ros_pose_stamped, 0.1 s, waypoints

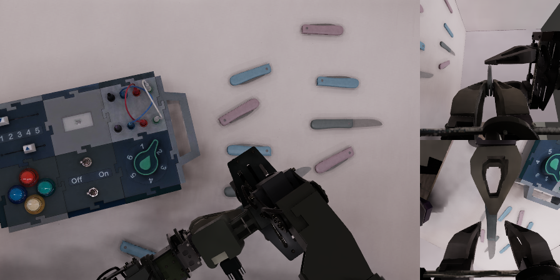R 259 -147 200, -3 -2 -100, 86 50 -3, 46. L 238 -113 197, 50 -86 0, 0 0 100, 8. Camera 301 -4 844, 8 -11 -99, -4 -99 11
right_pose: {position: {x: 0.2595, y: -0.1469, z: 0.1996}, orientation: {x: -0.497, y: -0.867, z: 0.014, w: 0.008}}
right_gripper: {position: 0.0460}
left_pose: {position: {x: 0.2379, y: -0.1129, z: 0.1970}, orientation: {x: 0.682, y: 0.185, z: 0.184, w: 0.683}}
left_gripper: {position: 0.0084}

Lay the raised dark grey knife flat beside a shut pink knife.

right_pose: {position: {x: 0.2593, y: -0.1467, z: 0.1996}, orientation: {x: -0.495, y: -0.869, z: 0.018, w: 0.008}}
right_gripper: {position: 0.0452}
left_pose: {position: {x: 0.2379, y: -0.1129, z: 0.1970}, orientation: {x: 0.680, y: 0.184, z: 0.184, w: 0.685}}
left_gripper: {position: 0.0000}
